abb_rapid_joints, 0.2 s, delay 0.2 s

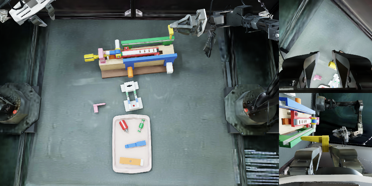R joints -72 17 35 95 81 124, 277 -147 186, -18 98 -7, -9 6 99, 13. L joints 58 -9 14 0 80 -70, 273 294 229, 8 -6 -99, 61 -79 10, 25. Camera -180 -17 993, 25 -1 -97, 1 -100 1
T_ROB_R: MoveAbsJ [-71.8,16.5,34.7,94.8,81.5,124.4], vmax, fine, tool0;
T_ROB_R: g_MoveTo 12.9;
T_ROB_L: MoveAbsJ [58.2,-9.2,13.8,0.2,79.5,-70.4], vmax, fine, tool0;
T_ROB_L: g_MoveTo 24.8;

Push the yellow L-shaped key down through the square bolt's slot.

T_ROB_R: MoveAbsJ [-72.3,20.9,32.6,98.5,83.0,125.3], vmax, fine, tool0;
T_ROB_R: g_MoveTo 0.0;
T_ROB_L: g_MoveTo 26.0;
